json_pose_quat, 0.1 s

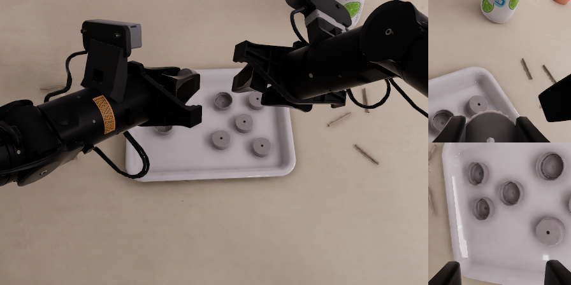R 337 -55 158, 21 56 -80, -1 -82 -57, 43. L 328 40 183, 64 -60 -48, -48 -80 36, 29. Camera 6 -1 696, 42 -1 -91, 4 -100 3
{"right": {"position": [0.337, -0.055, 0.158], "rotation": [0.298, -0.949, 0.035, -0.100], "gripper": 0.043}, "left": {"position": [0.328, 0.040, 0.183], "rotation": [0.284, 0.849, -0.139, 0.424], "gripper": 0.029}}

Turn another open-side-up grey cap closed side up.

{"right": {"position": [0.342, -0.085, 0.130], "rotation": [0.218, -0.964, -0.038, -0.146], "gripper": 0.044}, "left": {"position": [0.330, 0.032, 0.149], "rotation": [0.214, 0.891, -0.165, 0.366], "gripper": 0.018}}
